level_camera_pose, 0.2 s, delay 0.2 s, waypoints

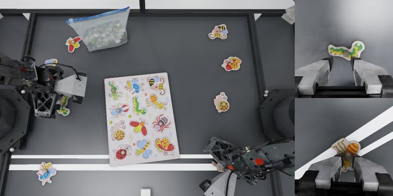R 222 689 7, 1 100 1, -80 0 60, 11. L -290 669 197, -5 100 -1, -5 -1 -100, 31. Camera 704, -1 96 29, 100 1 0
R556672252501600501420500560011 L427667299495600499495499400031

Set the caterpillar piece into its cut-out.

R553667252501600502420499560000 L428667299495600499495499400032
